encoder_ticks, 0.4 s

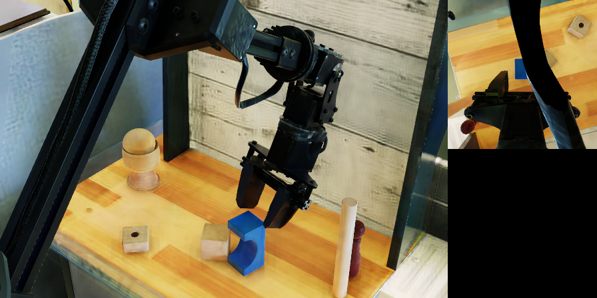R joints 6 44 -15 9 84 15, 359 60 73, -40 8 -91, 21 98 0, 41. Camera -85 -266 508, 63 54 -55, 65 -76 0
2120,2545,1873,2150,3002,2224,41

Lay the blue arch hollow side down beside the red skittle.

2128,2572,1879,2147,2992,2208,42
